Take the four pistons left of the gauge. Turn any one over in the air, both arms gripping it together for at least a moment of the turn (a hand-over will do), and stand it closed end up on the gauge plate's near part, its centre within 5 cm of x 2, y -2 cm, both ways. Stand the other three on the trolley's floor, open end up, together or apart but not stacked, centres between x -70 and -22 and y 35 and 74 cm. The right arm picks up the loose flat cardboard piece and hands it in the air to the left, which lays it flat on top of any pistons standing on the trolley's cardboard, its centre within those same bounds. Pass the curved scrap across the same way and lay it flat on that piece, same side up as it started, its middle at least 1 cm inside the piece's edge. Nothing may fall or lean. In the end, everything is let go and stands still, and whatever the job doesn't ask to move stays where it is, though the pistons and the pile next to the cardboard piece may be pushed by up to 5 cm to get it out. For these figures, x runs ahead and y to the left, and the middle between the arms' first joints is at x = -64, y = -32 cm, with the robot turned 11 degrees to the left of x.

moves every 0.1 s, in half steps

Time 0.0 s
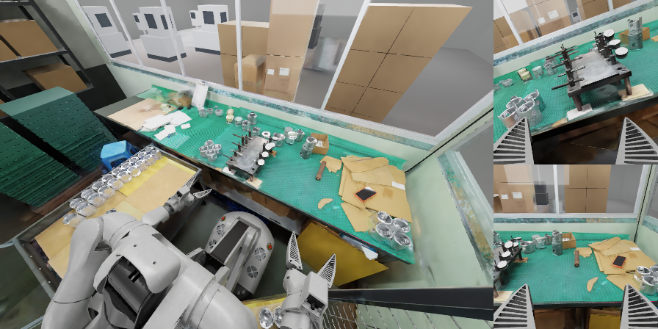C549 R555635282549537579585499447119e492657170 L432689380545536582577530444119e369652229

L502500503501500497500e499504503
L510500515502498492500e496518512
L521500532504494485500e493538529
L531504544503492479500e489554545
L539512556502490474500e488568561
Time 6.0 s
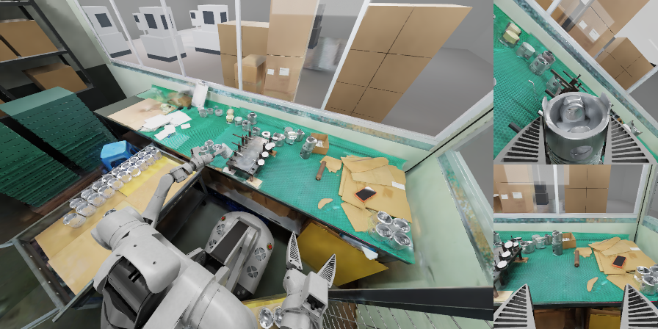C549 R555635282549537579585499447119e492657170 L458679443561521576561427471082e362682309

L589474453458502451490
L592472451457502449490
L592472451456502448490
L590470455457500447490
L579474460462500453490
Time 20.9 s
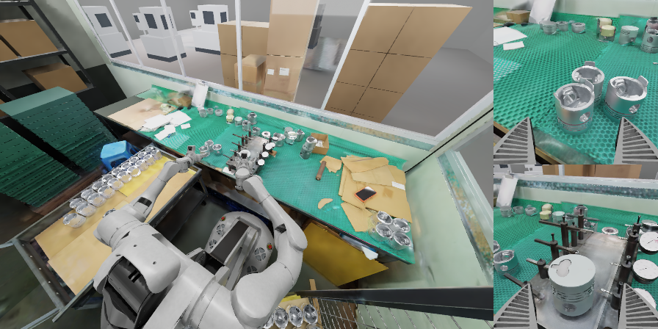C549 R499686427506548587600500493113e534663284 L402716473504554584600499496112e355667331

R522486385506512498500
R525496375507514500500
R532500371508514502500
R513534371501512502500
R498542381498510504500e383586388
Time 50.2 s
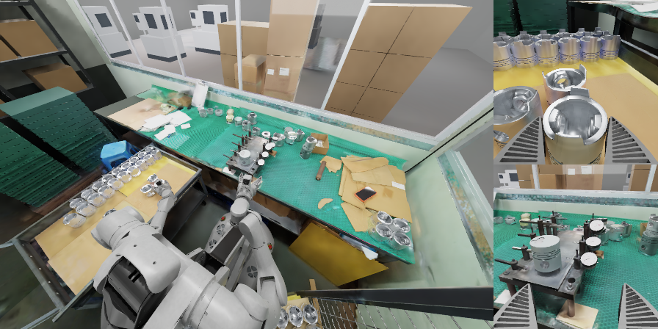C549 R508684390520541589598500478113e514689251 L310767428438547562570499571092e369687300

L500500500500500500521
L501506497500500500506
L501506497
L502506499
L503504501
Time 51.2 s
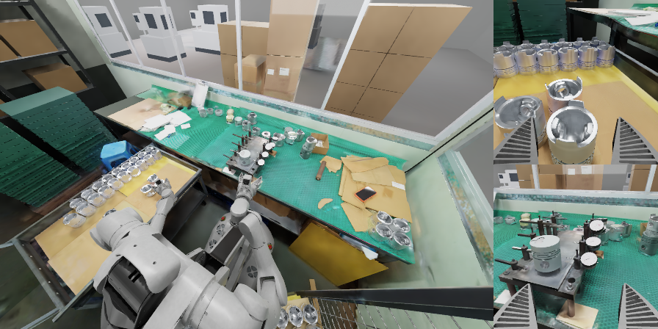C549 R508684390520541589598500478113e514689251 L317755424438546564571498571105e369687289

L550438467500512500493
L557432474501518502493
L563424482502528503482
L570422490503534505487
L570420494504536507481
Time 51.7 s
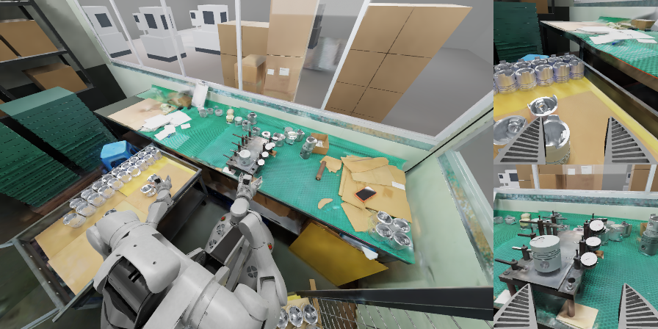C549 R508684390520541589598500478113e514689251 L333735422452542577584497554080e363682274

L573420497506538506488
L563430497505534504483
L550444496502528503490
L532462498501518504496
L522476497499512503500
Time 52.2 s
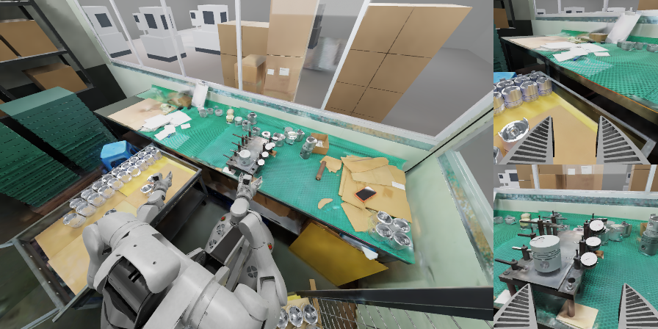C549 R508684390520541589598500478113e514689251 L346719423471537588595498532059e354674265

L512492497500506500500
L503500498
L501504497
L501504497
L501504497
L501504497
L502504499
hold
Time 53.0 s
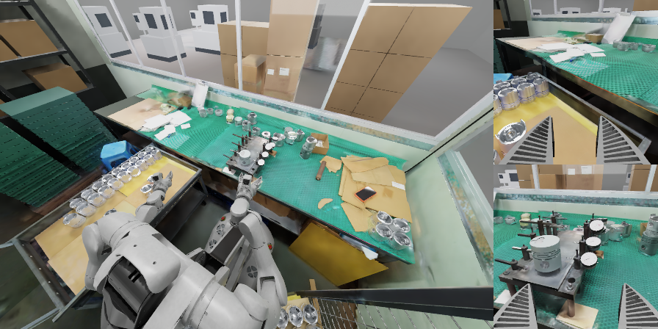C549 R508684390520541589598500478113e514689251 L347718422472537589595499530059e353673264

hold
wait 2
R513498506500502500500e503500498
R552494516503508501500e502498503
R605486531508518502500e500498507
R657482535511528502500e496498512
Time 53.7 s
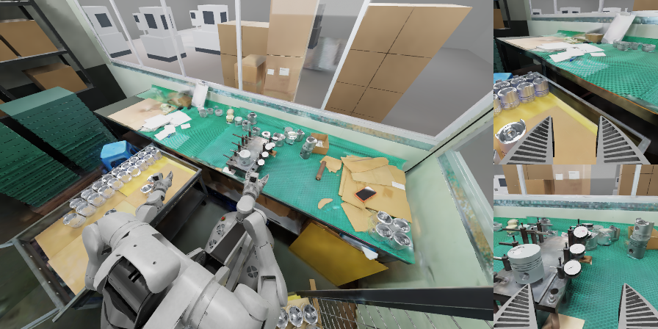C549 R518682393526538589596501472113e514689252 L347719422472537589595498530059e353673265

R700488526509536503500e493498519
R736494512509542503500e493496522
R762504487509544503500e493496522
R779522454507546503500e492496520
R781548417502548503500e493496519
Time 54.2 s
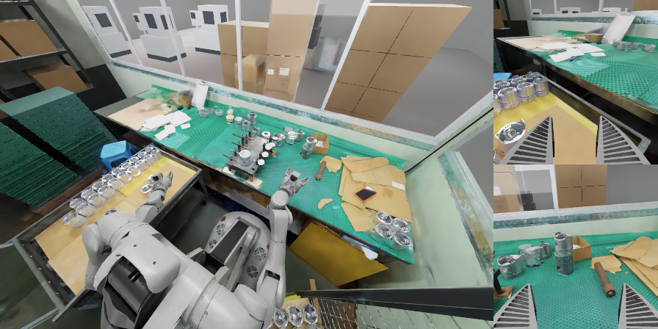C549 R589681389560531574576506435113e513688257 L347719422472537589595498530059e353673265

R768572383499546506500e494496516
R744596355496542505500e495498511
R709618338492538506500e496498508
R667632329488532511500e494498506
R628638331487526513500e496500505
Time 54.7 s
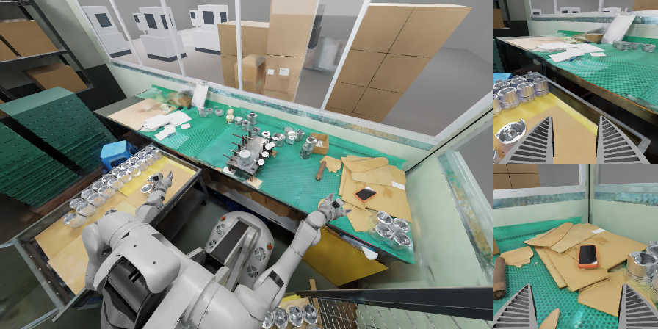C549 R646706349580538546549504413113e513687260 L347719422472537589595498530059e353673265

R590634347489522512500e495500503
R558618373489516509500e494502499
R532594404491512508500e497500499
R515558442494506506500e498500501
R505524478e500500500
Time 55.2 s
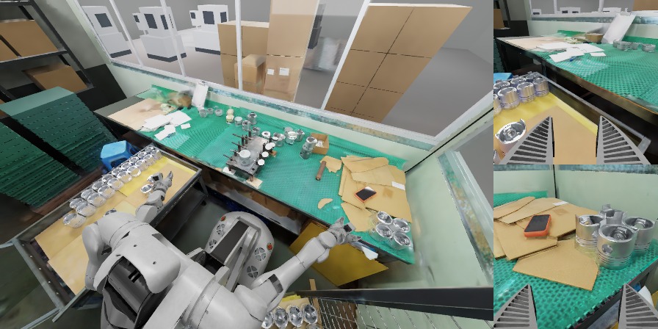C549 R658728324582547534539500408113e512687260 L347719422472537589595498530059e353673265

R501506494
hold
hold
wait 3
R509508506500500500476
R518518512500500500476
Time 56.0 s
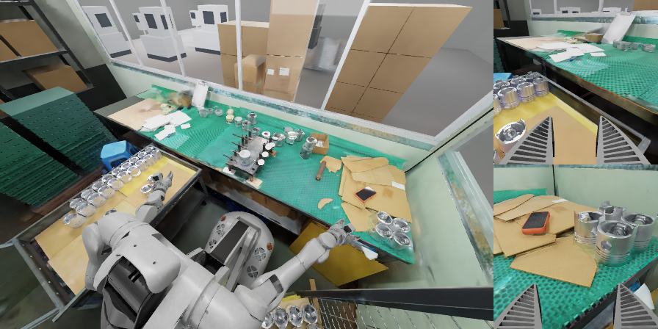C549 R659731323581547534538500408093e513687260 L347719422472537589595498530059e353673265

R524516518502500499465
R523512521502498499478
R522512519501498497466
R524512518501498497478
R523514521501498497465
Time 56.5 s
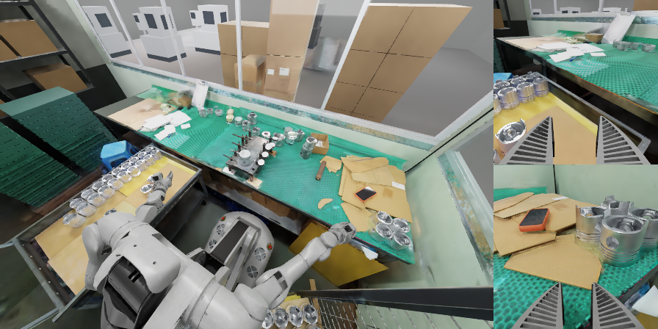C549 R664736327581546535539501408031e517685263 L347719422472537589595498530059e353673265

R524512522501498497478
R520514520501498497483
R518514519499498498495
R512512514
R508508512
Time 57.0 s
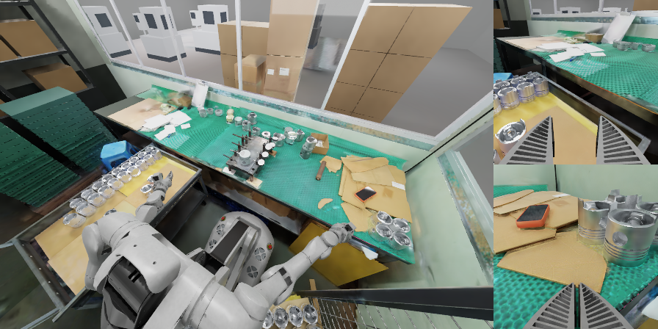C549 R668741329581546535540500408004e522682266 L347719422472537589595498530059e353673265

R504508509
R503506508
R501500509
R500500507
R500500507
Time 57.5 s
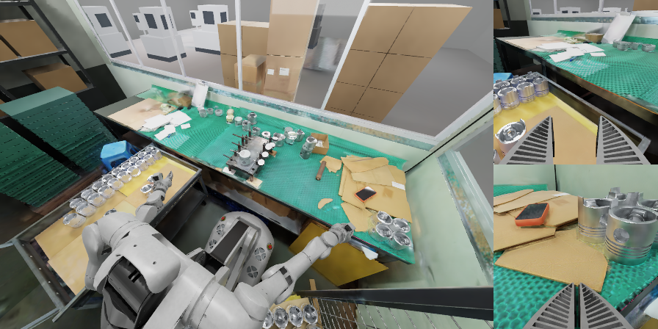C549 R669743329582546535540500408004e523681267 L347719422472537589595498530059e353673265

R499498506
R497498507
R497500507
R497500507
R498498504
R498498504
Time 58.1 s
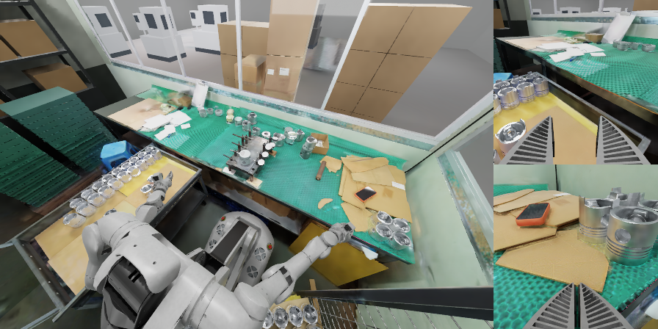C549 R668743330582546536540500408004e523681267 L347719422472537589595498530059e353673265

hold
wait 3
R502502499
R502504499
hold
R500504500
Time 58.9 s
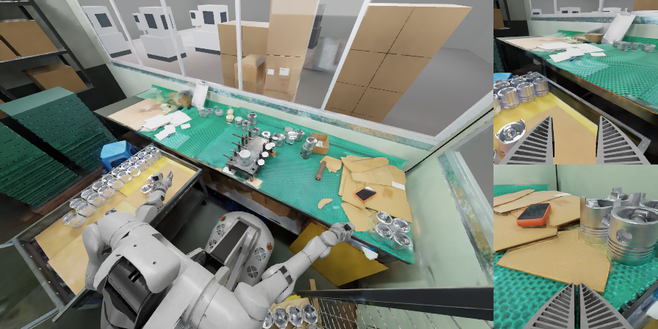C549 R668743330582545536540500408004e523681267 L347719422472537589595498530059e353673265

R500504500
hold
R499504498
R499504498
R499504498
R499504498
R499504498
R499504498
R499504498
R499504498
R499504498
R499504498
R499504498
R497500499
R496494501
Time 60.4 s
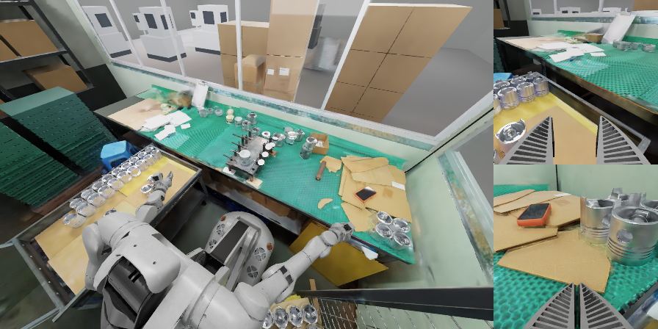C549 R668743331582545536540500408004e523681267 L347719422472537589595498530059e353673265

R494492499
R494494499
R499498496
R504500495
R513502491
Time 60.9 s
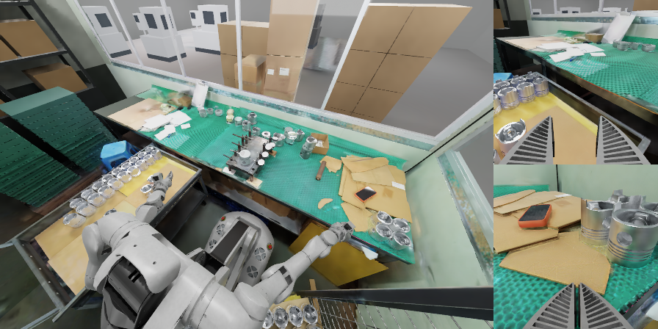C549 R668742330581546536540499409004e523681267 L347719422472537589595498530059e353673265

R518502491
R524496489
R526494488
R526492488
R526492488
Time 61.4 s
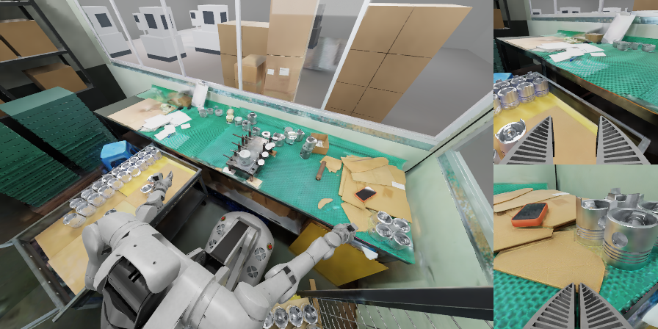C549 R672743329581546536541499409004e527679267 L347719422472537589595498530059e353673265

R526492488
R527492487
R527494487
R526494488
R526494488
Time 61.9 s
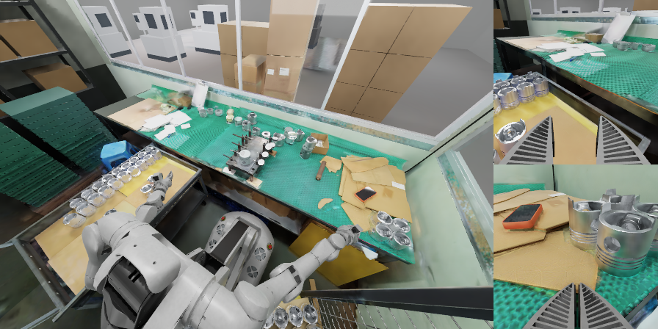C549 R677743327581546536541499409004e531677268 L347719422472537589595498530059e353673265

R526492485
R526492485
R526492488
R526492488
R526492488
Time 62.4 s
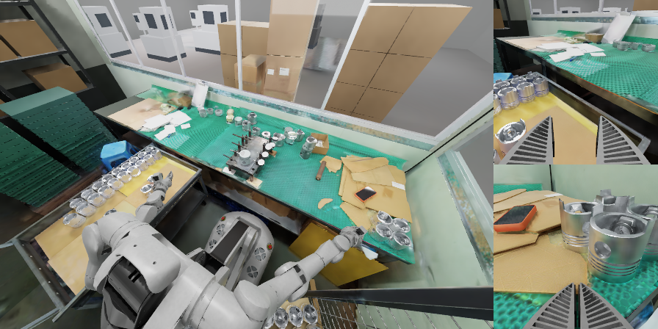C549 R682743325581546536541500409004e536674269 L347719422472537589595498530059e353673265

R523492487
R518492491
R508496494
R502498499
R492500503
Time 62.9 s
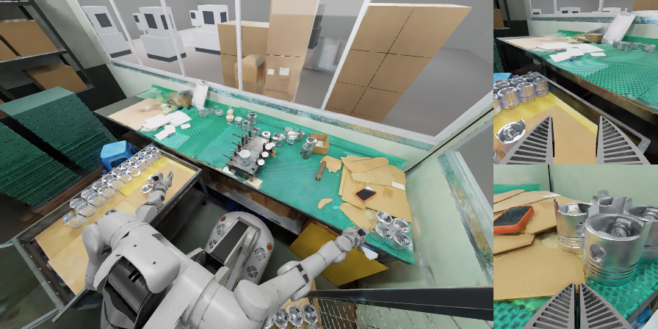C549 R683742324581546536541500409004e537672269 L347719422472537589595498530059e353673265

R483502504
R479496504
R479488504
R472480523501498502500
R461480543501494502500
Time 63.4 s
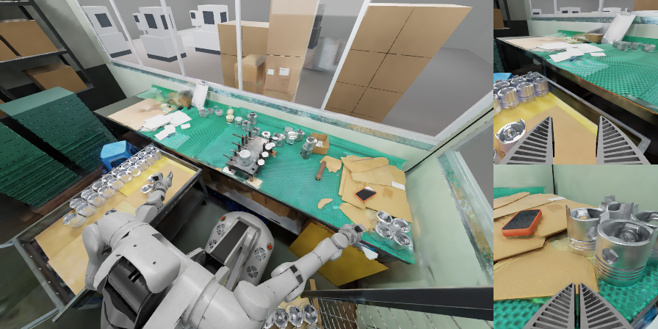C549 R678739329581546537542500409004e532676269 L347719422472537589595498530059e353673265

R445484570499490503500
R434490582498486504500
R432490589498486504500
R432492586498486504500
R433490587499486503500
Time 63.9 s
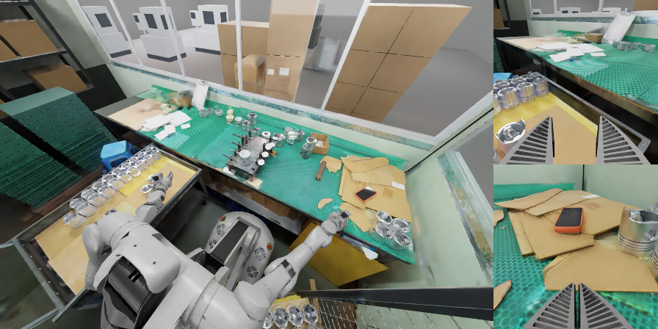C549 R662736350574549546553500415004e525678271 L347719422472537589595498530059e353673265

R438486587499486503500
R452488565499490503500
R469488544501494502500
R487492520
R497494507
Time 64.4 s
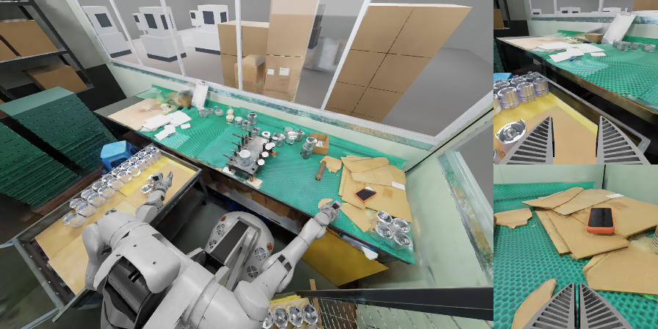C549 R653735362570550550558500419004e522678274 L347719422472537589595498530059e353673265

R501496502
R501496502
R503496501
R503496501
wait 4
R520514513
R542526527
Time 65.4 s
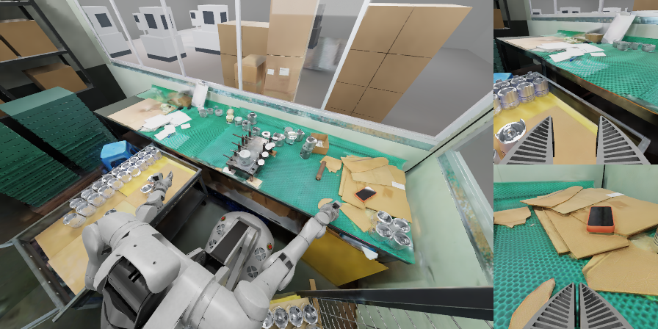C549 R655737363570551550558500418004e524676276 L347719422472537589595498530059e353673265

R544524531
R538516525
R522514514
R511508509
R505506504
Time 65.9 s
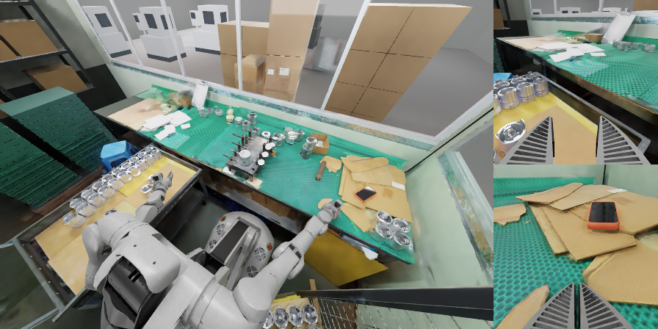C549 R661742367571550550558500418004e533666284 L347719422472537589595498530059e353673265

R504504499
R510504493
R512504489
R513506484
R513506480
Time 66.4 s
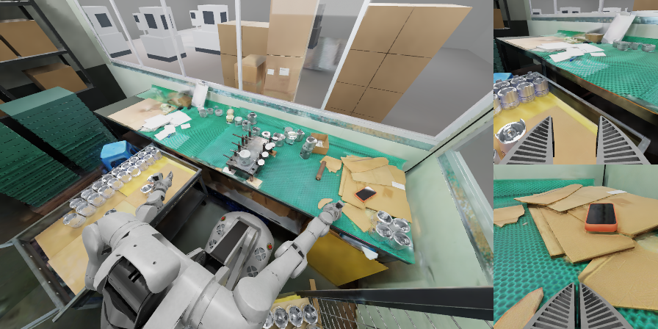C549 R663742366570550551558501419003e535664284 L347719422472537589595498530059e353673265

R503508476
R496508472
R488512467
R484514465
R481516464
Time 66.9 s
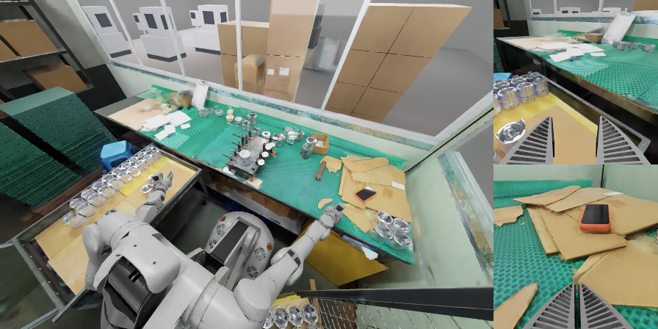C549 R662741362571549551558500419003e531671278 L347719422472537589595498530059e353673265

R478518467
R477518469
R477516469
R480510470
R480510470
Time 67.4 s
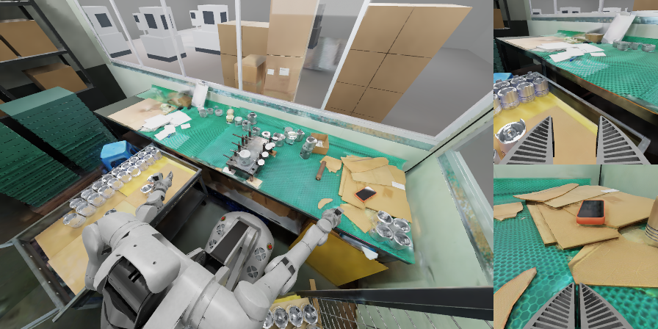C549 R657743356571549551558500419003e525678272 L347719422472537589595498530059e353673265

R482510469
R483510471
R483510471
R483510471
R485508469
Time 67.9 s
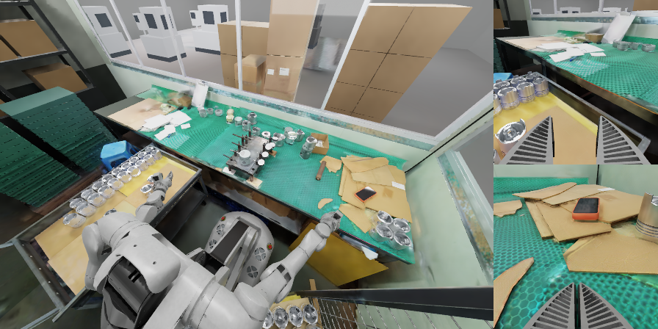C549 R654743350571549550558500419003e520682266 L347719422472537589595498530059e353673265

R485508469
R481508474
R478508478
R480496487
R481484493498502501500
